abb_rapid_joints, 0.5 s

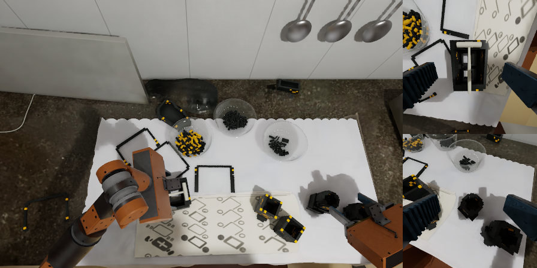R joints 106 -86 -82 -123 22 100 -20, 433 -263 153, 62 25 -74, 38 -93 1, 85. L joints -124 -80 130 -109 -41 115 23, 474 231 146, 4 -20 -98, -98 -21 0, 88. Camera 376 146 798, 38 -1 -92, 0 -100 1
T_ROB_R: MoveAbsJ [106.1,-86.1,-81.5,-122.6,21.5,100.5,-19.5], vmax, fine, tool0;
T_ROB_R: g_MoveTo 85.3;
T_ROB_L: MoveAbsJ [-124.1,-79.5,129.5,-108.7,-40.9,115.0,22.6], vmax, fine, tool0;
T_ROB_L: g_MoveTo 88.0;

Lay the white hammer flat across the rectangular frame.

Stop;
